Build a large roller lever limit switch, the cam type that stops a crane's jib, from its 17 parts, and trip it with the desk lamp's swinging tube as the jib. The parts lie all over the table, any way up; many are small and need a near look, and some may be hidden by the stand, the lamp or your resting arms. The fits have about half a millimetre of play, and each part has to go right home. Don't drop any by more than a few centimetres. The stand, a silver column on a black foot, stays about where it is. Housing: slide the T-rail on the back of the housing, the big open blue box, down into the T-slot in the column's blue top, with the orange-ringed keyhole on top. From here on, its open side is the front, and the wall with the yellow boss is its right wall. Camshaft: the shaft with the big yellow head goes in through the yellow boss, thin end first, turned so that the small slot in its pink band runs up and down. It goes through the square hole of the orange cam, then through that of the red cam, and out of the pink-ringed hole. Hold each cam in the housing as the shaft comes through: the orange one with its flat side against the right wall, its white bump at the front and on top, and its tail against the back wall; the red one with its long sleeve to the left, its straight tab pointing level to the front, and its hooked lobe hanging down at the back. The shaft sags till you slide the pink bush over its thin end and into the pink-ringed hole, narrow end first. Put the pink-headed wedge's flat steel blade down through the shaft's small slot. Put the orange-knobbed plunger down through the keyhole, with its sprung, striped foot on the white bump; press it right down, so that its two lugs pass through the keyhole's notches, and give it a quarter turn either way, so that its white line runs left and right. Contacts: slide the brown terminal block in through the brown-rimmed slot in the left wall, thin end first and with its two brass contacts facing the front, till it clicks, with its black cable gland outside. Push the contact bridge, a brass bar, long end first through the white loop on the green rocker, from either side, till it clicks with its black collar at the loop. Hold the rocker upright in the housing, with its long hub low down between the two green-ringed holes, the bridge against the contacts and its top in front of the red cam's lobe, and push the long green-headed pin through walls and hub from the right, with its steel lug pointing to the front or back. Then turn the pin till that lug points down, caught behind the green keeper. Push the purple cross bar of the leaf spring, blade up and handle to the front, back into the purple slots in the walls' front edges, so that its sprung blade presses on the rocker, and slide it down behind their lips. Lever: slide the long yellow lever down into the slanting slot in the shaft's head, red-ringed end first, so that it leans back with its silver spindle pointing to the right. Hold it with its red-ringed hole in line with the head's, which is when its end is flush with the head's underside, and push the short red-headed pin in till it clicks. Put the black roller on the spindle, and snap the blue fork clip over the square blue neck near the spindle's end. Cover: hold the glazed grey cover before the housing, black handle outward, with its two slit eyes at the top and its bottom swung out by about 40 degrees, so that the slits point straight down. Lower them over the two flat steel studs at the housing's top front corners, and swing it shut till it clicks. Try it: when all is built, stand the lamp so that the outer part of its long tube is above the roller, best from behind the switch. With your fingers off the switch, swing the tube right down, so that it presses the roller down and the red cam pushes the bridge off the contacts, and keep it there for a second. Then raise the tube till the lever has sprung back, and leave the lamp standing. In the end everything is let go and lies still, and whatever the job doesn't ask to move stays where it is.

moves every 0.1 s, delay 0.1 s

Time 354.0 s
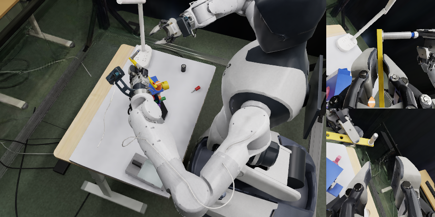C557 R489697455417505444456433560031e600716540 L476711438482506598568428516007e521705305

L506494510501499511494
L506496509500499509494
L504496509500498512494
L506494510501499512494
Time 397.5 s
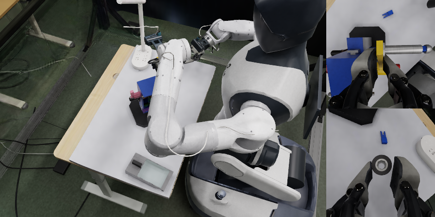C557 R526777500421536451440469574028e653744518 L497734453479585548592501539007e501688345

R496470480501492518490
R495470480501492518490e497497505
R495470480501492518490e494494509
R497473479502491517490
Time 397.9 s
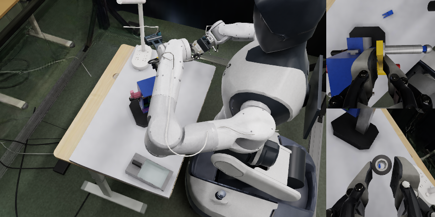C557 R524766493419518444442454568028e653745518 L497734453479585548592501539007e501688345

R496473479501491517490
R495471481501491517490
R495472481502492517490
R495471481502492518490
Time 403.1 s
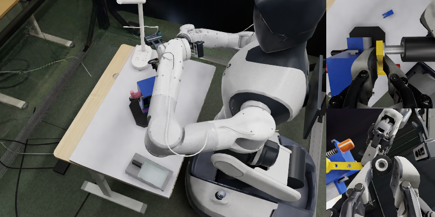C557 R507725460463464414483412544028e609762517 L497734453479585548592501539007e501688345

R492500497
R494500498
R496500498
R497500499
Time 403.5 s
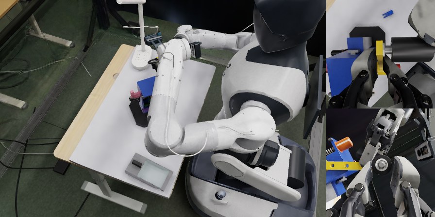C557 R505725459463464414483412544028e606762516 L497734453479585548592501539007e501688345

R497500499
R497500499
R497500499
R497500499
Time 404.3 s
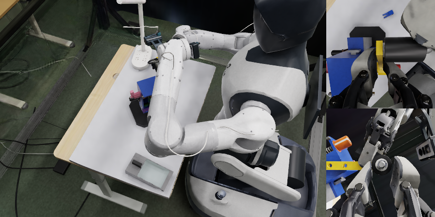C557 R503725459463464414483412544028e604763515 L497734453479585548592501540007e501688345

hold
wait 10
R499500500501501501514
R499500500501501501512
R500500500500500500508
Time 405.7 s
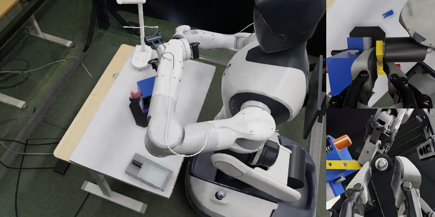C557 R503725459463464414484412544035e604763515 L497734453479585548592501539007e501688345

hold
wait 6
R503502506
R505505512
R505507516
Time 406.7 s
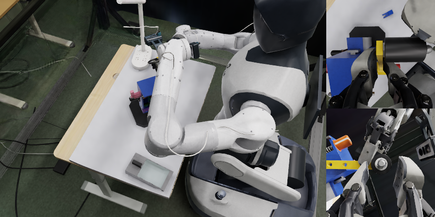C557 R504726460463464414484412544039e605762516 L497734453479585548592501539007e501688345

R506507516
R502515514502504493500
R497523512504507485500
R497525510504508482500
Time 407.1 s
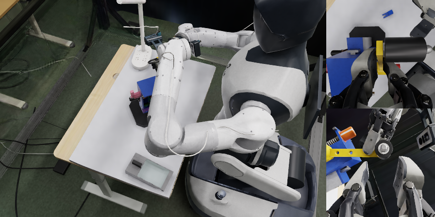C557 R504730465458468415479412543039e610761518 L497734453479585548592501539007e501688345

R498525509505508483500
R499525509505508483500
R498524509505508482500
R498525509505508482500
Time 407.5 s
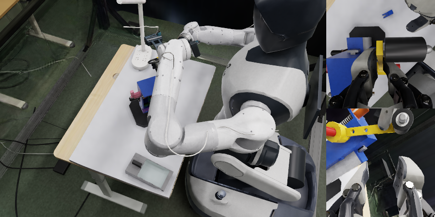C557 R503741469442487420461417541039e618758521 L497734453479585548592501539007e501688345

R498524509505508483500
R498524509504508483500
R498524509504507483500
R498524509505507482500e504488510
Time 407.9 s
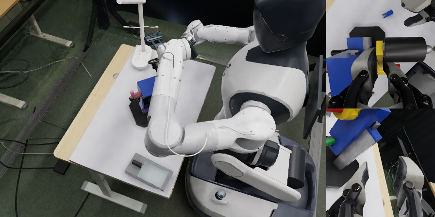C557 R501752474432511428444429542039e622756523 L497734453479585548592501539007e501688345

R498524510505508482500e502484513
R498524509506507483500
R498524508505507483500
R497523508505508483500e492488510
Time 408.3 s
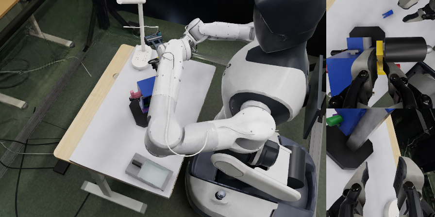C557 R500762478430531436433441544039e622753525 L497734453479585548592501539007e501688345

R497523507505507483500e489485512
R498524509506507483500
R497523510505508483500
R496523509505508483500
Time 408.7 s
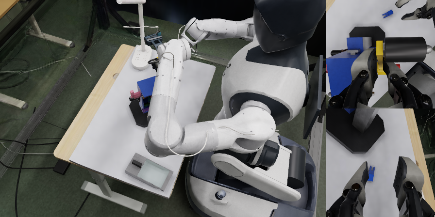C557 R499772481434553447425456549039e617749528 L497734453479585548592501539007e501688345

R495522509505508483500e476494504
R495522509504508483500e475494503
R495523510505507483500
R495523509505507482500
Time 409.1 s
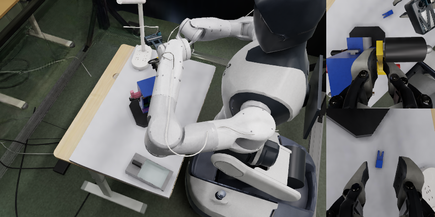C557 R498782485445572458421473555039e609748529 L497734453479585548592501539007e501688345

R495522509504508483500
R495521509504508484500
R496518507504507486500
R496514505503505489500
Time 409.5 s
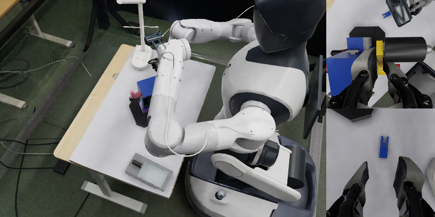C557 R497791489461586468423488563039e598749527 L497734453479585548592501539007e501688345

R498507503501503495500e489489504
R498506503501502496500e492487506
R500508506503502494500
R499508504502503494500
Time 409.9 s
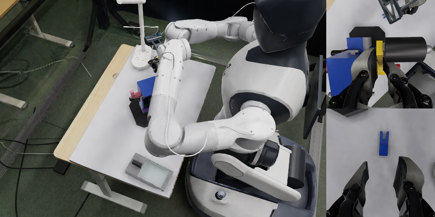C557 R497795490468590472425494565039e593746527 L497734453479585548592501539007e501688345

R498507502501503495500
R498507502501503495500e489489503
R499507502501503495500e489486504
R499506505502502496500
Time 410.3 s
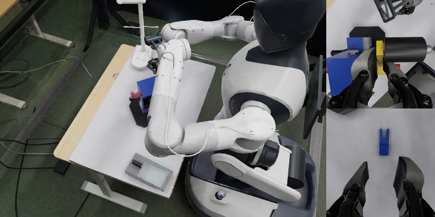C557 R496798490474593474427499568039e589745526 L497734453479585548592501539007e501688345

R500503504
hold
hold
hold
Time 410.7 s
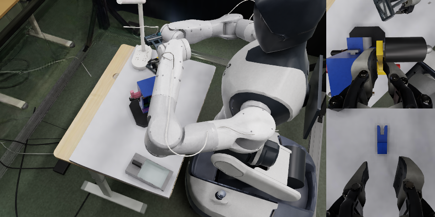C557 R496799492476594475428500569039e587743527 L497734453479585548592501539007e501688345

R497509498500500500494
R495518496500500500494
R496522493
R498521494e494500497
R498516495e495497499
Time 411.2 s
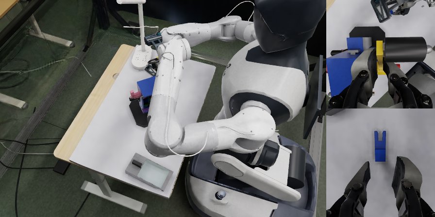C557 R494806490476594475428500569034e585744525 L497734453479585548592501539007e501688345

R498512498
R498507499
R499505498
R499503499
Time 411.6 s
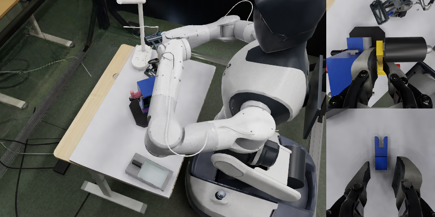C557 R494809489476594476428500569034e584744525 L497734453479585548592501539007e501688345

R500502498
R500502499500500500466
R501501499500500500466
R501501499500500499479
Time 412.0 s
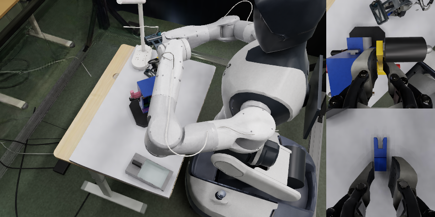C557 R493809489476594476428499569019e584744524 L497734453479585548592501539007e501688345

R501501499500500499484
R500501499500500500484
R500501499500500500484
R500497499
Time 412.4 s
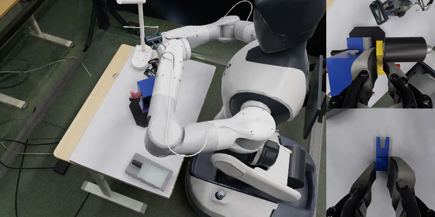C557 R493809489476594476428500569016e584744524 L497734453479585548592501539007e501688345

R500494499
R499483499
R499474500e499485509
R498481501e499487507
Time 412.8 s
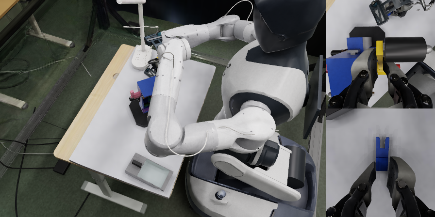C557 R494805488477594475428501569016e584743525 L497734453479585548592501539007e501688345

R499493502
hold
hold
hold
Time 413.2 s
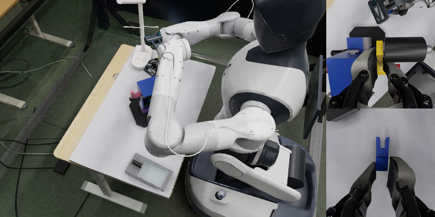C557 R494802489477594476428500569016e585740527 L497734453479585548592501539007e501688345

hold
R493487507500497508490
R485475514499495515490
R486467513499494518490
R490467508499494519490
R494467502498494519490
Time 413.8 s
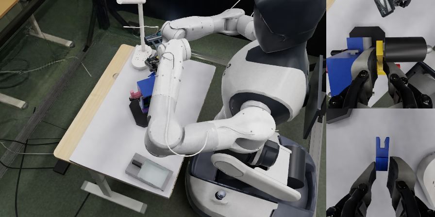C557 R488790493456586472425482563016e591738531 L497734453479585548592501539007e501688345

R496468501499494518490
R497467498499493518490
R499468497499493518490
R501468496499494518490
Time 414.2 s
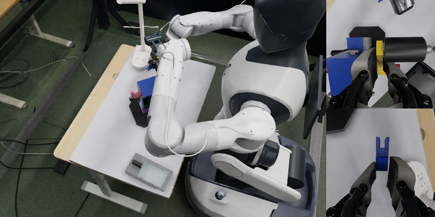C557 R486778493440573467426466558016e600736534 L497734453479585548592501539007e501688345

R502468495499494517490
R502468493499494518490
R503469492499494518490
R506470490499494517490
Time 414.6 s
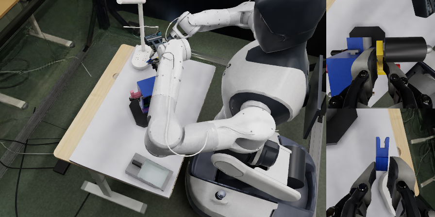C557 R486763490425552459434445551016e610733537 L497734453479585548592501539007e501688345

R507470490499494518490
R508471489499494518490
R510473488499494517490
R511473487499494518490
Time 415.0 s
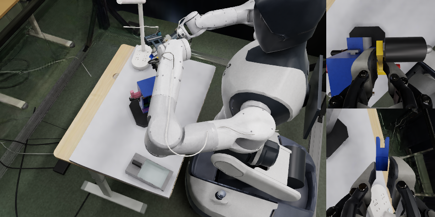C557 R488752487418533453445432547016e616730538 L497734453479585548592501539007e501688345

R513474487499493518490
R515477486499493517490
R516477486499494517490e512499499
R518479485498494517490
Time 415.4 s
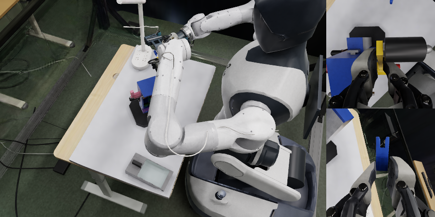C557 R494741481417511445460419544016e622728538 L497734453479585548592501539007e501688345

R519480485498494518490
R518488488499495514490
R516495490499496509490
R513499492500498506490
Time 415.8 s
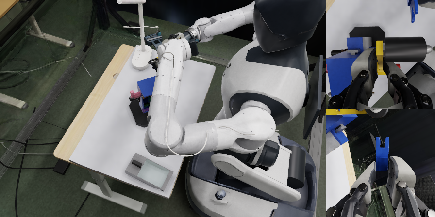C557 R501733476422489438478413543016e626727538 L497734453479585548592501539007e501688345

R511499493500498505490
R509499494500498504490
R507499496499499504490
R504500497
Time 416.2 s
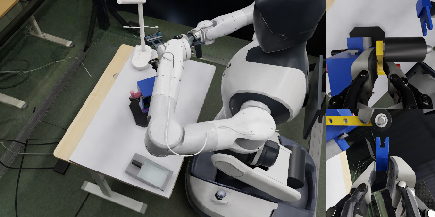C557 R505732474424484437483411543016e627727538 L497734453479585548592501539007e501688345

R500501496
R497499495
R496498493
R497498494
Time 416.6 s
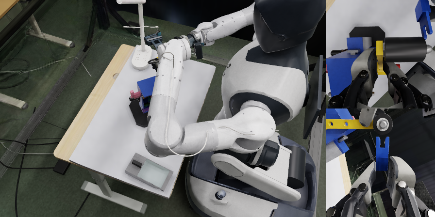C557 R504732472424483437483411543016e626727538 L497734453479585548592501539007e501688345

R499498497
hold
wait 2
R499500499
R498500499501500500490
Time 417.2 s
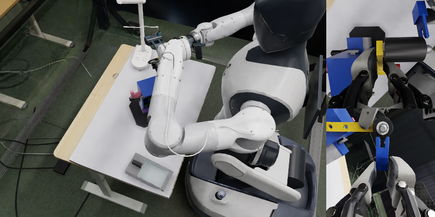C557 R504732471425483437483411543016e626728538 L497734453479585548592501539007e501688345

R498499499
R498499499
R499498498
R499498498
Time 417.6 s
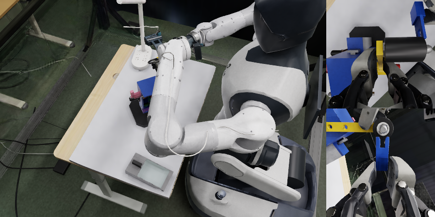C557 R503731471424484437483411542016e625729537 L497734453479585548592501539007e501688345

R500498497
R501498497
R501498497
R501498498
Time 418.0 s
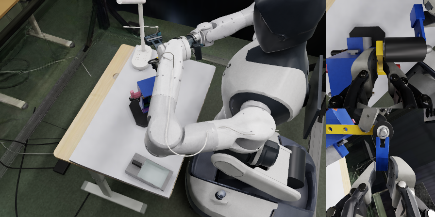C557 R504731470425484436483411542016e625729537 L497734453479585548592501539007e501688345

R501498498
R501498498
R501498498
R501498498
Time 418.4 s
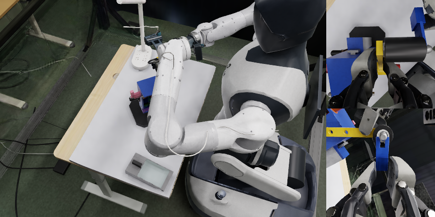C557 R504730469424484436483411542016e625729537 L497734453479585548592501539007e501688345

hold
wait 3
R501499498
R501499497
R502498497
